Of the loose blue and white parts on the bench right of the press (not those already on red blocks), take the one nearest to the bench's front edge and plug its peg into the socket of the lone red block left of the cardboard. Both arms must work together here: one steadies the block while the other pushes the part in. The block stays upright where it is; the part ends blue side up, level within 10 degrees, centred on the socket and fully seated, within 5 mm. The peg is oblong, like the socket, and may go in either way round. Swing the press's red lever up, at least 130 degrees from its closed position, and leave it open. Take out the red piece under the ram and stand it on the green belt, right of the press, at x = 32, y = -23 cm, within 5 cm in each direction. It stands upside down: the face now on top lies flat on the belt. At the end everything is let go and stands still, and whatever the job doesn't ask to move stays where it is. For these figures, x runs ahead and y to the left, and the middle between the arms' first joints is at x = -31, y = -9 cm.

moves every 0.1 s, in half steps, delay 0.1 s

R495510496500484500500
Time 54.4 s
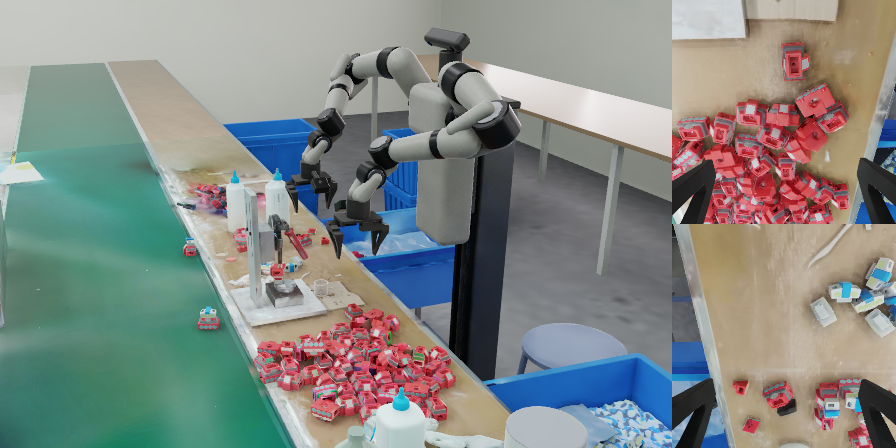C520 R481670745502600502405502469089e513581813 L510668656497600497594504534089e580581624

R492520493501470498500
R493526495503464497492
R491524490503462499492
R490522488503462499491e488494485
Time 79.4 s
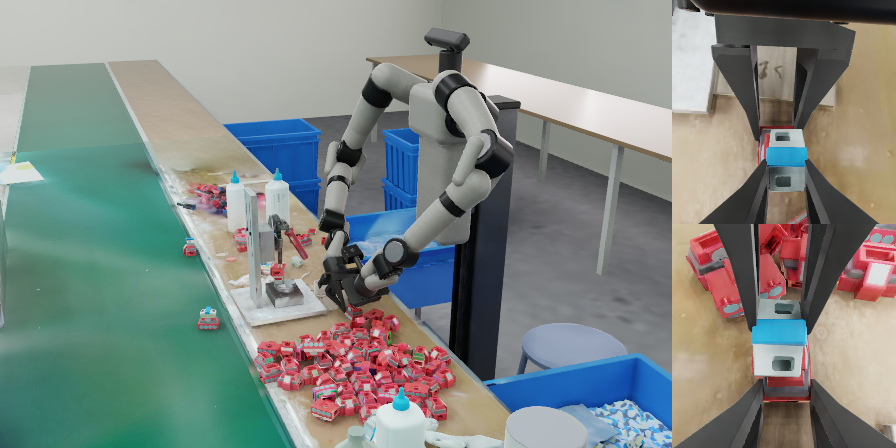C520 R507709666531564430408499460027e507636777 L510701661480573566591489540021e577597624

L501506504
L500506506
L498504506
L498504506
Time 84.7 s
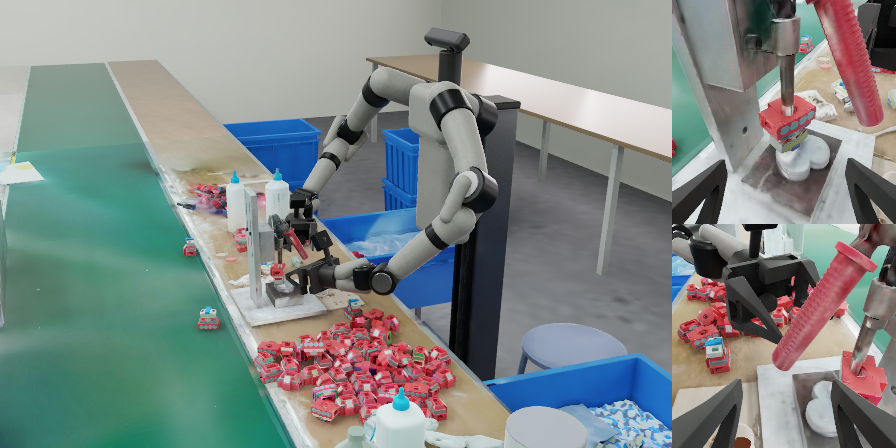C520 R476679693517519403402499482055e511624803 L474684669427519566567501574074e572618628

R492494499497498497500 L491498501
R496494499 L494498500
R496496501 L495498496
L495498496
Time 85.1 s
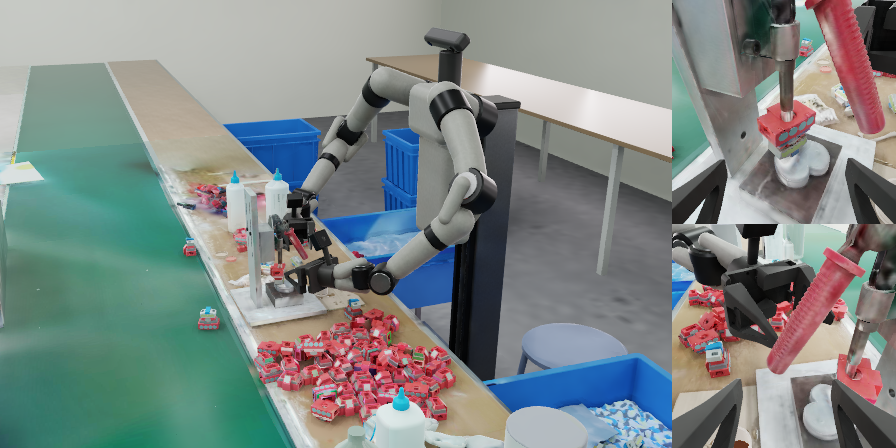C520 R475678693518518403402500482055e510625802 L473684670427518566567501574074e572618629

L495498496
L495498496
L496500499
hold
hold
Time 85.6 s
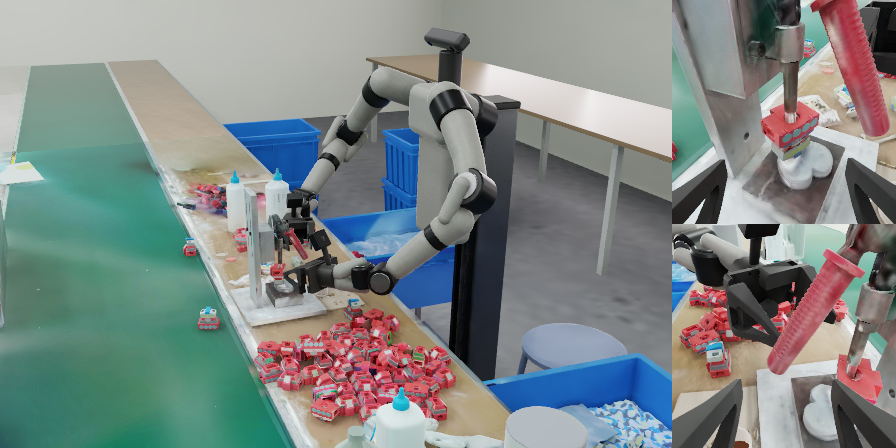C520 R475678693519518403402500481055e510625802 L473684670426518565566501575074e572619629

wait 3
R504502472
R508506443
R515508424
R513508424
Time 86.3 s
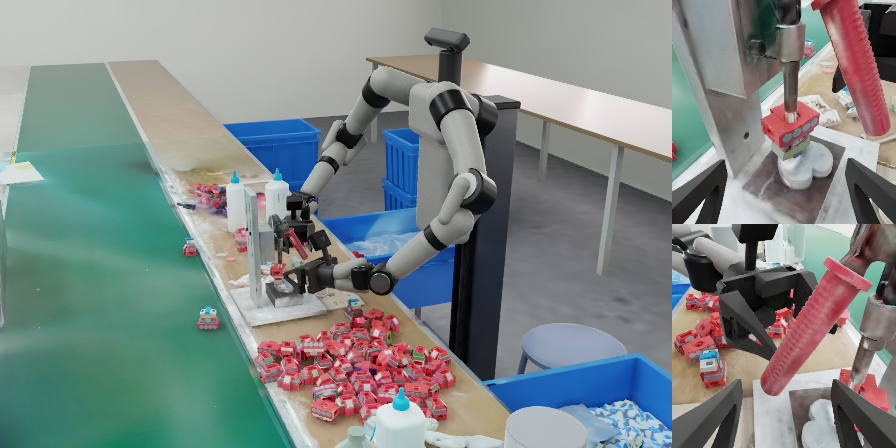C520 R475678687519517403402500481055e510627799 L472684670426518565566501575074e572619629

R517502459
R525496490
R534488517
R545478523
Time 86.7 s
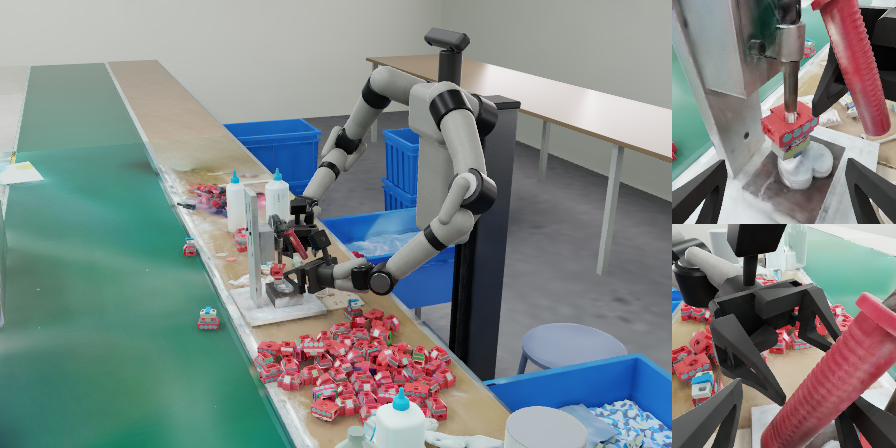C520 R479677679519516403402500481055e509630796 L472684670426518565566501575074e572619629

R551462523
R550450520
R535462515
R528454510
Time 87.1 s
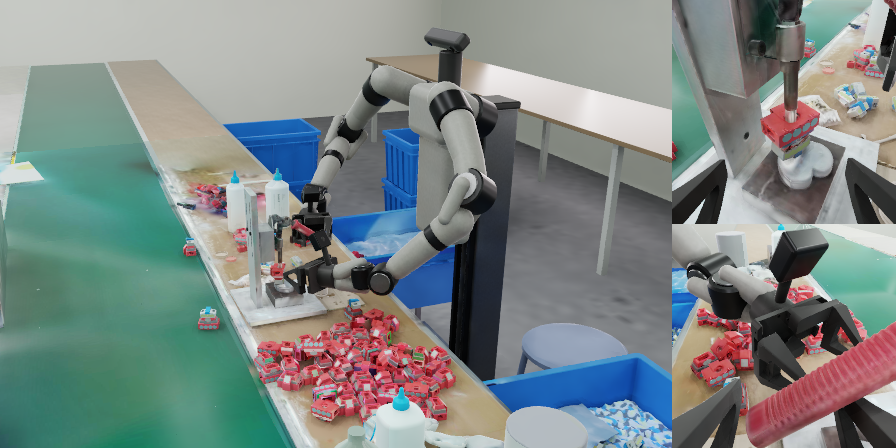C520 R487670683518517403402500482055e510622803 L472684670426518565566501575074e572619629

R526442510
R526436503
R510436502
R505428498
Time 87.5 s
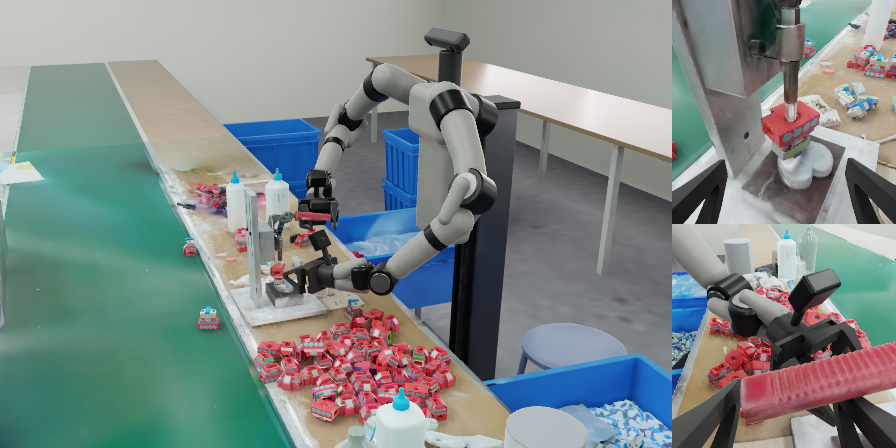C520 R491660685518518403402500482056e510615807 L472684670426518565566501575074e572619629

R501430496
R491432490 L488506515
R481430487 L474512531502500501500
R479430486 L474512537
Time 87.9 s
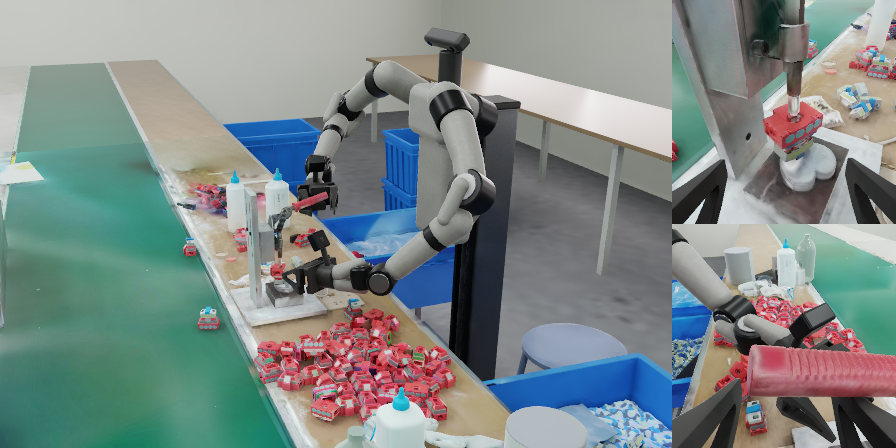C520 R490650685518519404402502482055e509608809 L471684671425517564565501576074e571620630

R468432482496500505500 L476512538
R467444480 L474512531
R469452480 L477510523
R471462481 L480504525
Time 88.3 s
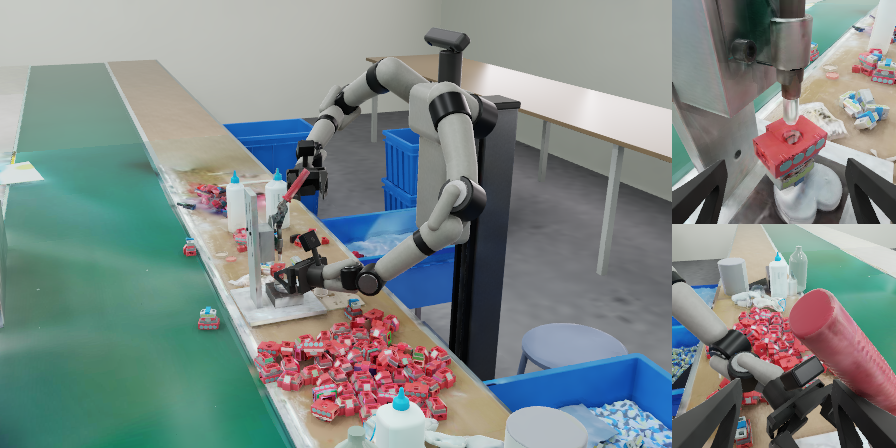C520 R482639682517518403401501483055e506603808 L465686677425516564565500576074e567624633

R472474483 L485506518
R474476484 L486506514
R483480488 L490504511
R485486488 L492504510
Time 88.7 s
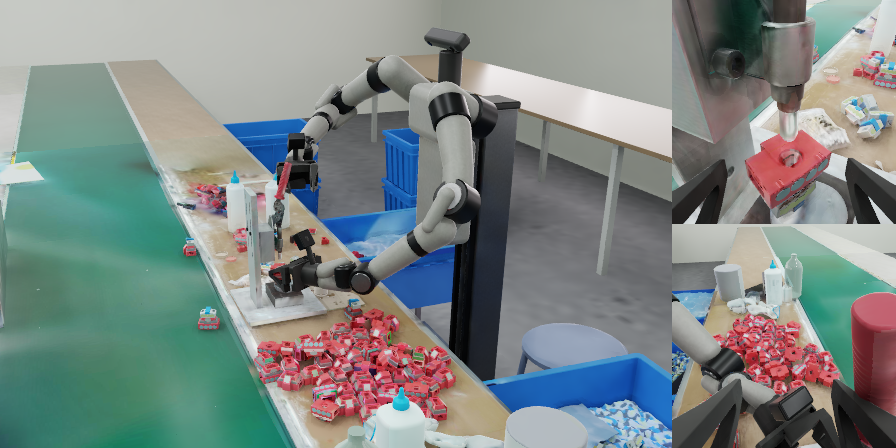C520 R477634680518518403402500482055e504603806 L462687680425516565565500576074e564626635

R486490491 L493504508
R486492491 L493504508
R489494494 L495504507
R489494494 L496504505
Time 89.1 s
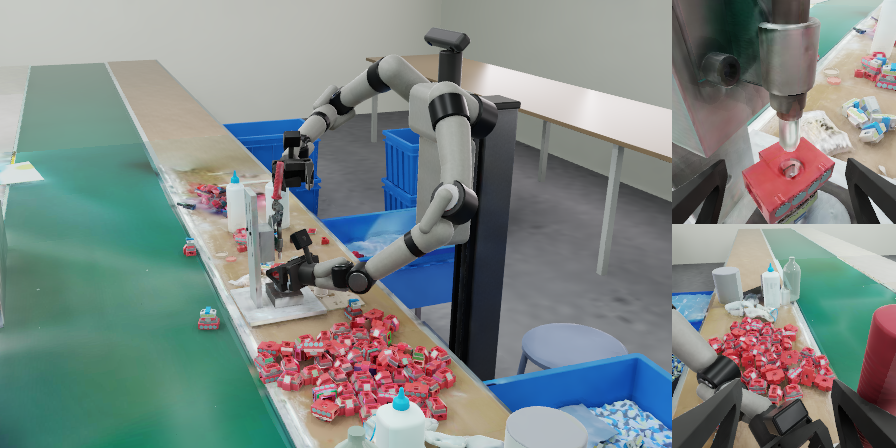C520 R475633678518517403402500482055e503604804 L461687682425516565565500576074e563627635

R491494495 L496504505
R489494494 L498504506
R489494494 L497502508
R493496495 L499504504
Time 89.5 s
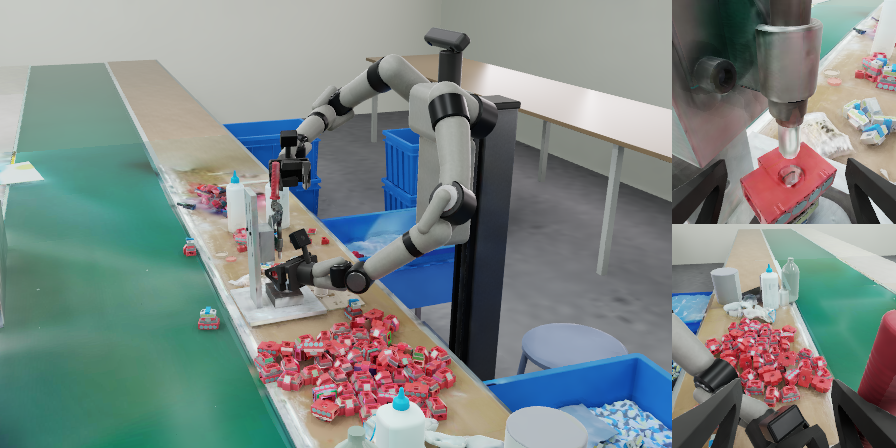C520 R473632678518517403402500482055e502604803 L460687682425516565565500576074e563628636

R499498497
hold
hold
hold
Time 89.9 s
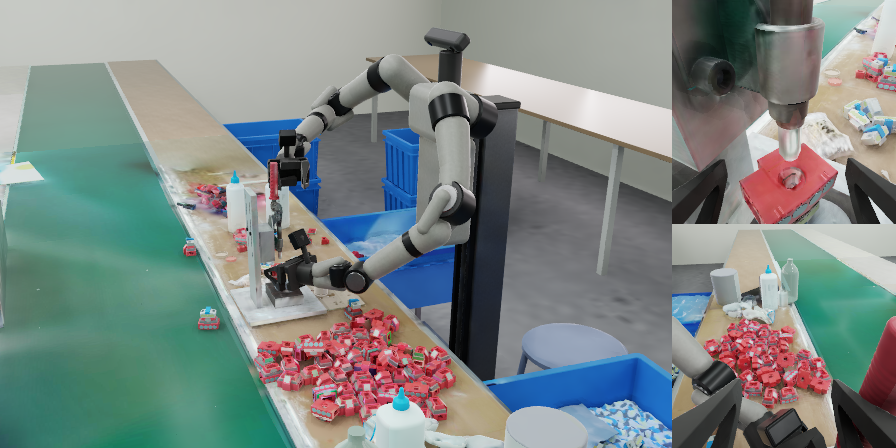C520 R472632677518517403402500482055e502604803 L459687683425516565565500576074e562628636

hold
hold
hold
R509502516 L500500500499500502460
R517502530 L500500500499500502460
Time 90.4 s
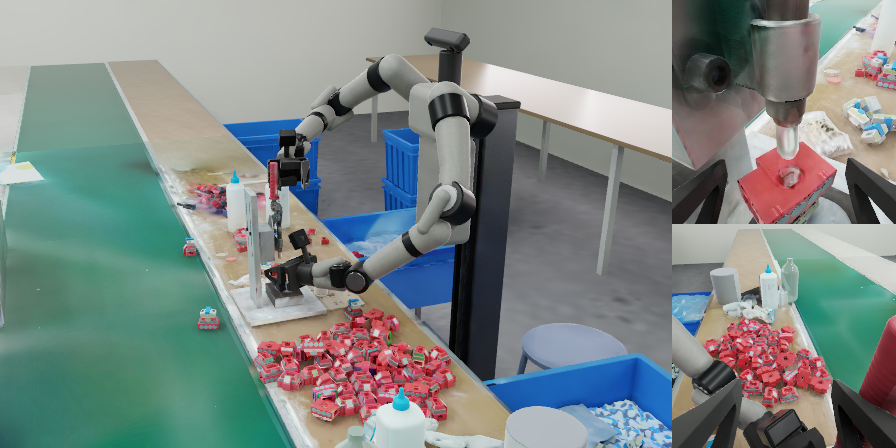C520 R472632677518517403402500481055e502604803 L460688683426516565566500575068e562628636

R515502529 L500498500502500501460
R505504527 L500500500500500500460
R504504525 L500500500500500500460
R504502525 L500498500500500500460
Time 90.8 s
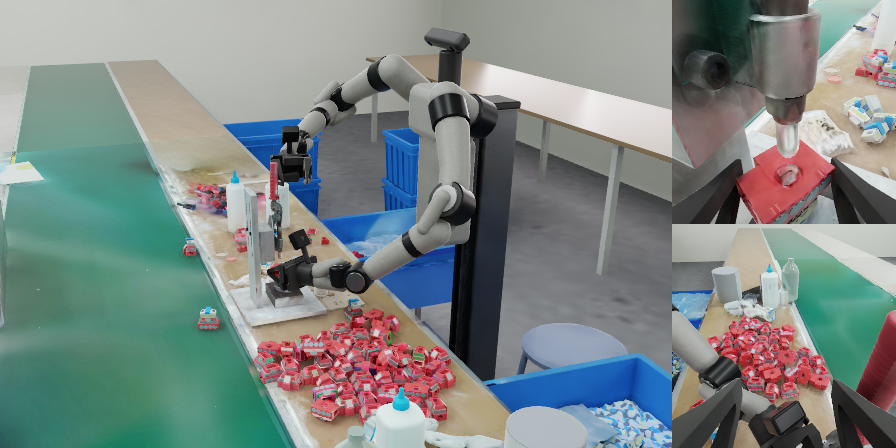C520 R473630682517517403402498482055e504601806 L460688683426516565566500575054e562628636

R505502521 L500498500
R507502517
R505502515
R504502512
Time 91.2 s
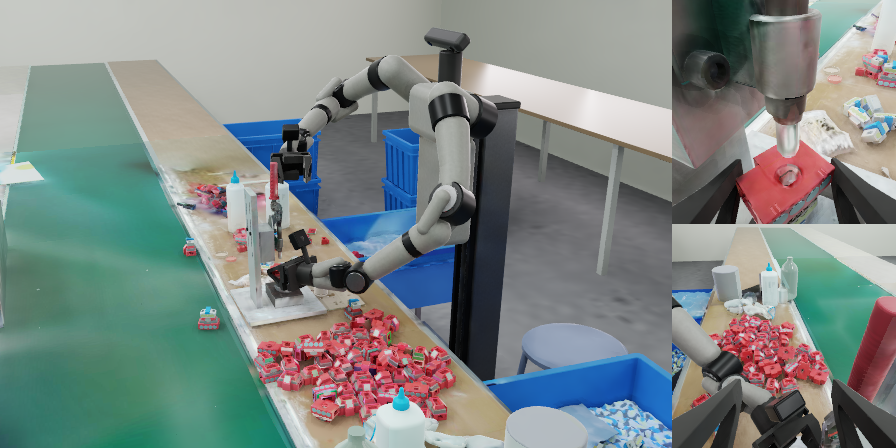C520 R473630686517518403402498482055e506598809 L460688683426516565566500575054e562628636

R504502512
R504502512
R505500510
R506502506
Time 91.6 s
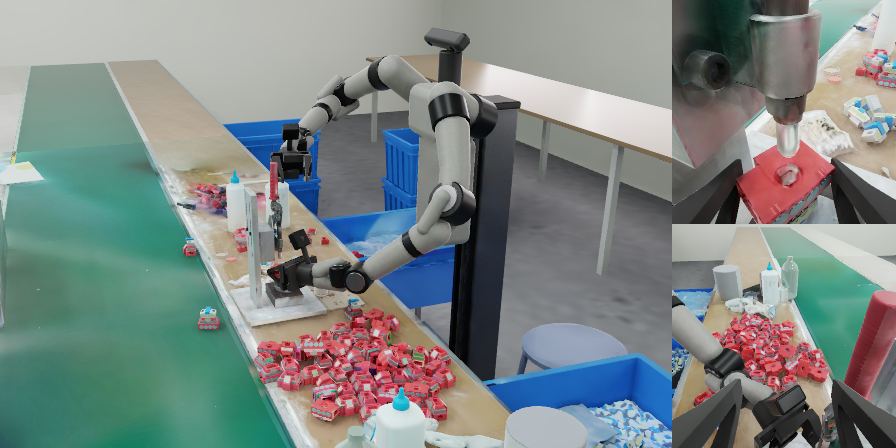C520 R473630688517518403402498482055e507597810 L459688683426516565566500575054e562628636

R506502502
R506502502
R506502502
R506502502
R504502501
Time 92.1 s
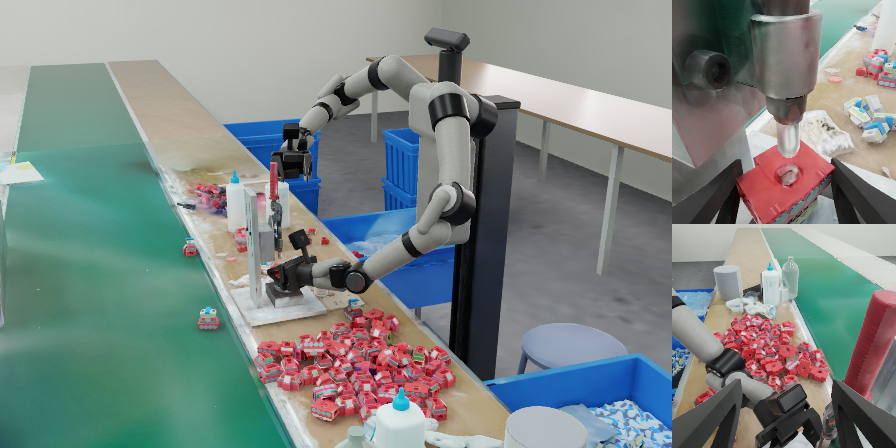C520 R473630688517517403402498482055e507597810 L459688683426516565566500575054e562628636

hold
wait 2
L525492494
L552482487
R501500498498504493500 L567482480509500503490
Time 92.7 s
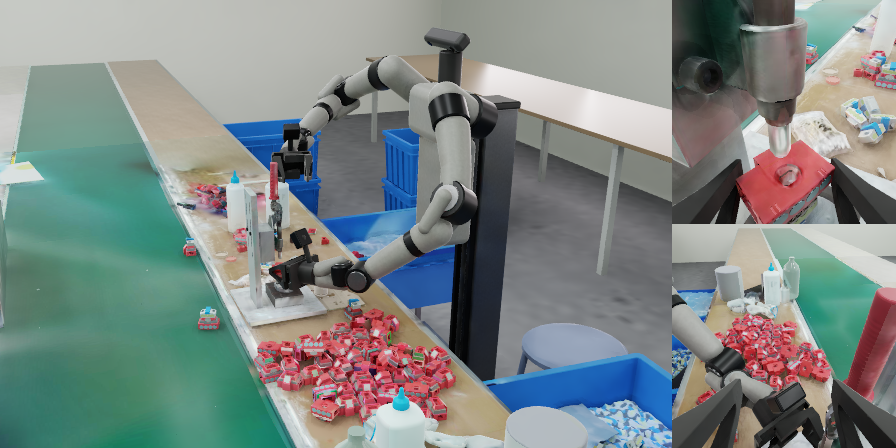C520 R474630688518517403402499482055e507597810 L460687683425516565566500575054e563627636

R501500498495508485500 L563482472516498508490
R499502497493514478500 L552476479527500514490
R494506498491518473500 L546476489534502517490
R494506498489516471500 L535466487536500517490
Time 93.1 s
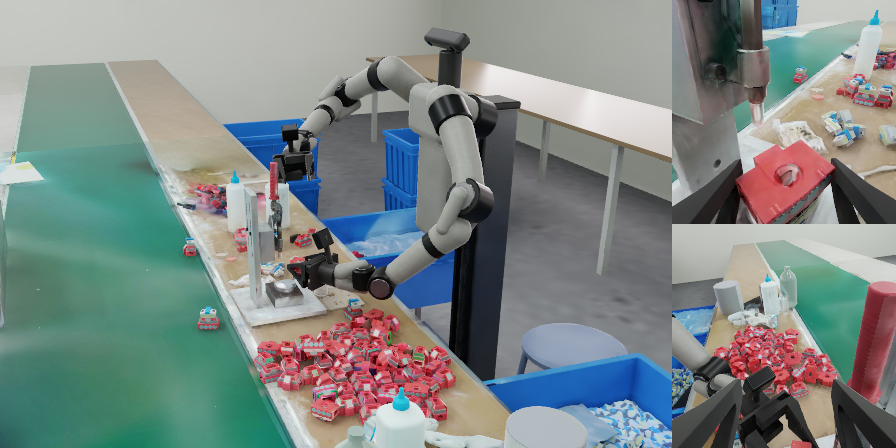C520 R474630688514511402401510487055e508598811 L473681678425501566566495575054e572626632

R492510497489516471500 L527458484536500517490
R493508495491514473500 L523450485536502519490
R496506494489512473500 L520442486536502519490
R498502495489510473500 L517436489536500519490
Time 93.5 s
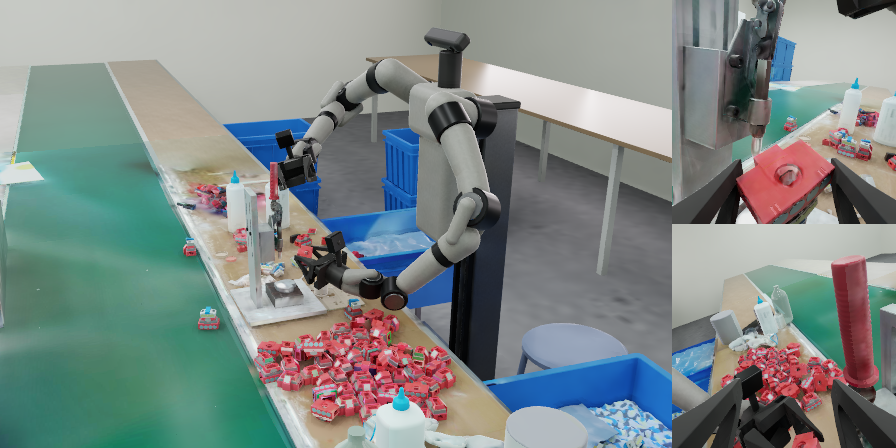C520 R473632688505502400404529496055e509602811 L478672675426475563567484573054e576631634

R499500496489510473500 L513434488536500519490
R500498494491508473500 L510432489536500519490
R502496494491508473500 L508432490535500521490
R504494495491506473500 L507432492535500521490
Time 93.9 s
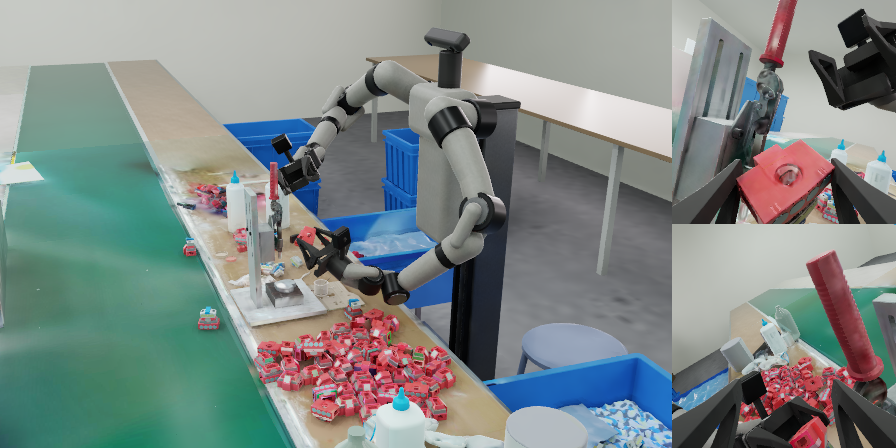C520 R473631687499494400412547498055e509605811 L479658673431451553570476568054e579634635

R506494496491506473500 L505432491537498522490
R504492495490506475500 L503428499537500522490
R506492496490504475500 L501430498537500522490
R506490496490502475500 L501432496535498521490
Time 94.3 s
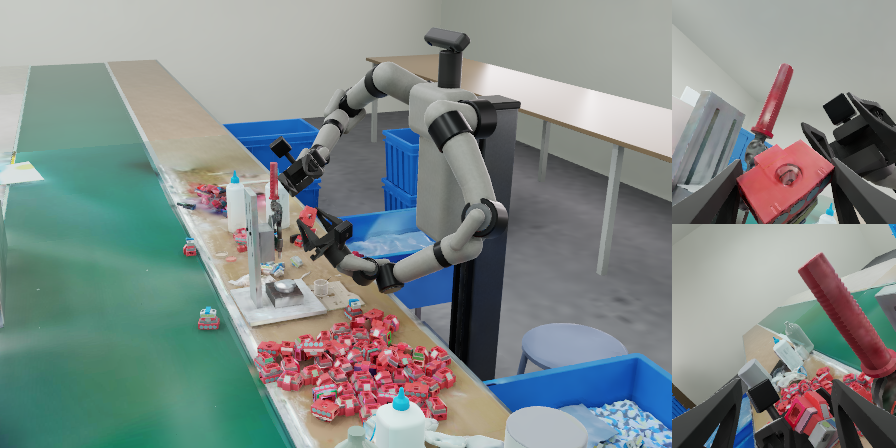C520 R474630686493487401422562497055e510607811 L480644670439430537573469561055e581638638

R508488495490502475500 L501436498535498521490
R510488495490502475500 L503442499537500522490e504540536
R510490497489500477500 L501446498535500521490e501540539
R505494498493500485500 L502468501523500513490
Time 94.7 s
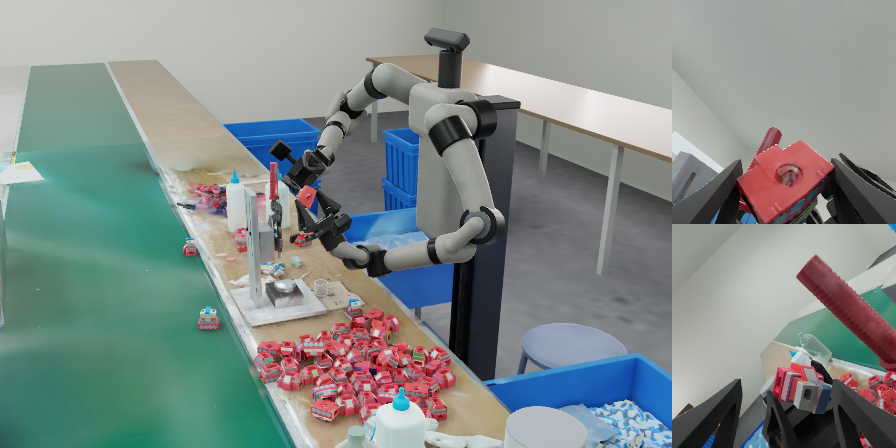C520 R476627686489481402434575493055e511608812 L480632669450415518577466555055e581643643

R503494497494500487500e497492497 L502474501519500511490
R505492498495500485500e495490496 L503474499521500512490
R503490497493498489500 L502472501521500512490
R497488497494500494500 L504480501516500510490
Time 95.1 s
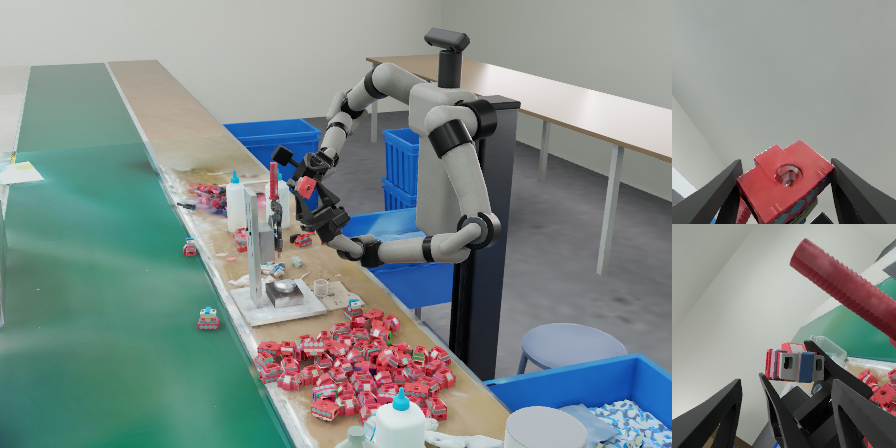C520 R478627686487478403444582489055e511608812 L479626669456410504579464550054e580648648

R499492497496500494500 L503484499514500509490
R501492496496498492500 L503486499512500509490
R501494496496498492500 L504486499512500509490
R501494496496498494500 L505486498512500509490
